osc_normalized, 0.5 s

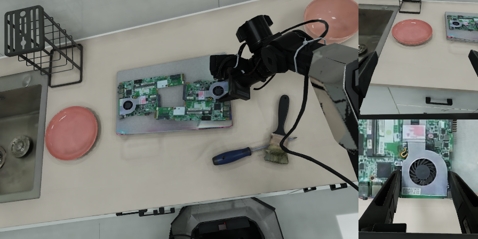R 458 -84 61, 13 64 -76, 98 -21 -1, 51. L 127 338 201, 99 5 -16, 5 -100 2, 106. Camera 143 -42 720, 36 12 -93, -15 -97 -18

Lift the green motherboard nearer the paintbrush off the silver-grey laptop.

[-0.084, 0.041, 0.053, 0.003, -0.002, -0.589, 0.81, 0.087, 0.004, -0.018, 0.002, 0.143, 0.001, -1.00]
